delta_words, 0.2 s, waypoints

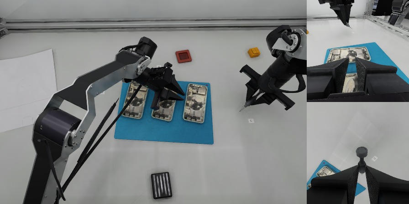R 311 567 261, -11 99 -12, 62 -3 -78, 16. L 93 587 287, 83 51 -22, -28 4 -96, 19. Camera 636, 0 91 41, 100 0 0

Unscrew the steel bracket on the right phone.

R left 21 up 7 near 2 tipaway 5 ccw 6 tipright 7 close 16 L right 0 close 1
